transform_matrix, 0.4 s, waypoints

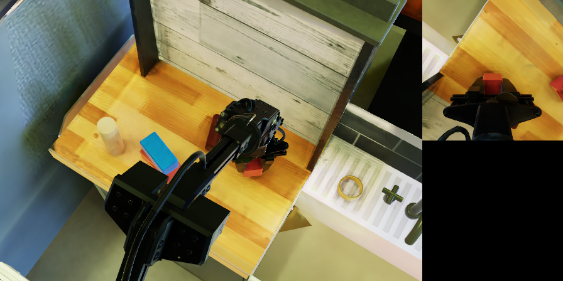R 384 29 42, -3 -1 -100, -66 75 1, 29. Camera 98 -93 843, 32 23 -92, 58 -82 0
matrix: -0.748 -0.663 -0.030 0.384 -0.663 0.748 -0.008 0.029 0.027 0.014 -1.000 0.042; gripper: 0.029

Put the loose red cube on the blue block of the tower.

matrix: -0.738 -0.674 -0.027 0.347 -0.674 0.739 -0.009 0.086 0.026 0.012 -1.000 0.119; gripper: 0.000
